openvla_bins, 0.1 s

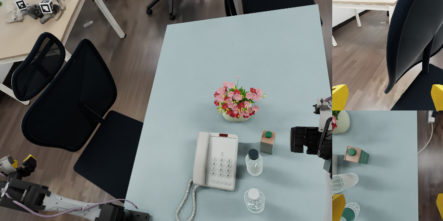R 394 72 601, 35 -1 93, 93 1 -35, 94. L -703 242 1164, -10 -66 75, 93 -33 -16, 85. Camera 974, -33 -47 -82

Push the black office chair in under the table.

128 128 128 128 128 128 255 127 126 131 128 128 128 231
